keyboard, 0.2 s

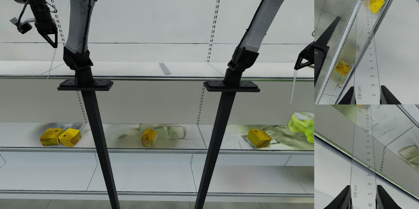R 617 179 657, -5 89 45, -79 24 -56, 27. L -447 101 707, -1 99 16, -46 -14 88, 27. Camera 255, 0 50 87, 100 0 0

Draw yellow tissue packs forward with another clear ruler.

R> a25 r36 w8 k5 q5 l5 x10 L> d29 r23 w12 k2 e8 j5 x11
